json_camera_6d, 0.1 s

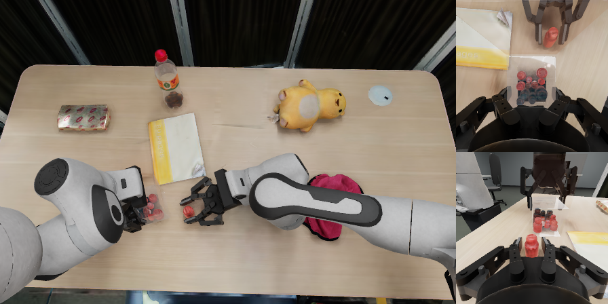R -107 160 877, -88 39 26, -29 -88 37, 41. L -235 144 854, 20 31 93, 28 89 -36, 80. Camera 904, -1 -38 -93
{"right": {"position": [-0.107, 0.160, 0.877], "rotation": [-0.379, -0.251, -0.891, -0.286, -0.884, 0.370], "gripper": 0.041}, "left": {"position": [-0.235, 0.144, 0.854], "rotation": [0.938, -0.335, -0.094, 0.281, 0.889, -0.363], "gripper": 0.080}}

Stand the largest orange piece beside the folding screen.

{"right": {"position": [-0.107, 0.159, 0.877], "rotation": [-0.373, -0.255, -0.892, -0.282, -0.885, 0.371], "gripper": 0.037}, "left": {"position": [-0.235, 0.144, 0.854], "rotation": [0.937, -0.336, -0.095, 0.281, 0.888, -0.363], "gripper": 0.040}}
